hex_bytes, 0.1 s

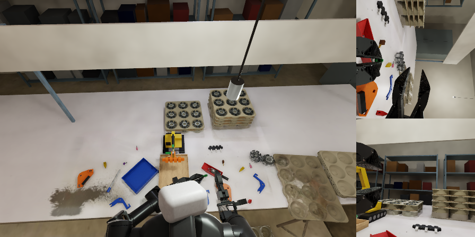R 248 1081 450, -15 -13 98, 2 99 13, 32. L 163 1149 446, 92 -2 39, 39 -4 -92, 5. Camera 1258, 0 77 64, 100 0 0

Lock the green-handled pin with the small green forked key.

7B889D7DD776825910A5D800800800800800800FFF
